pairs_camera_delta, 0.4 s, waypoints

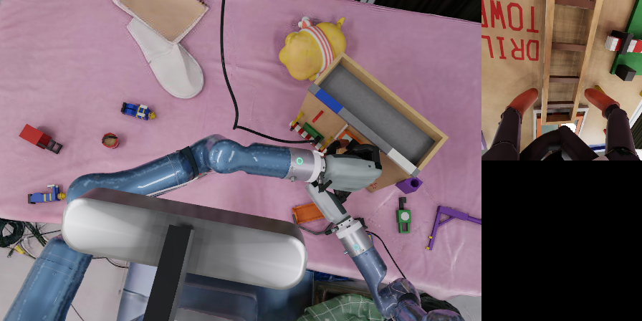R 232 3 999, 51 -86 6, -85 -49 21, 56, tips 29 93 126, 23 140 141, 4 69 73, -14 77 67, -32 79 67. L 225 -24 888, 32 -60 73, 84 54 8, 27, tips -18 95 116, -2 120 149, 7 71 81, 25 77 72, 45 80 77. Camera 1111, 0 -18 -98

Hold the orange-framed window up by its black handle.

R: position x=+0 y=+0 z=+0 rotation rx=-0.1 ry=+0.0 rz=-0.1 grip=+6 thumb thumb_x=+0 thumb_y=+0 thumb_z=+0 little little_x=+0 little_y=+0 little_z=+0 | L: position x=+1 y=+1 z=+6 rotation rx=-0.1 ry=+0.2 rz=-0.1 grip=-27 thumb thumb_x=+0 thumb_y=+0 thumb_z=+0 index index_x=+0 index_y=+0 index_z=+0 ring ring_x=+0 ring_y=+0 ring_z=+0
